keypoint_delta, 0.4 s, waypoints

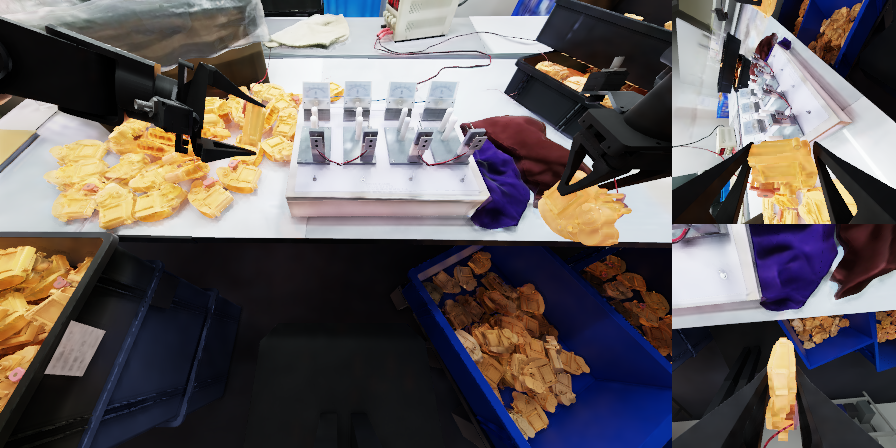R 330 225 189, 5 100 -5, 100 -5 -6, 26. L -125 205 285, 82 52 24, -33 77 -55, 66. Base. Camera 935, 0 86 50, 100 0 0

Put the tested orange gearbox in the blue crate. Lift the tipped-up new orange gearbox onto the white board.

R507616426525486428490485431 L520462504477510463504540402 B500500500
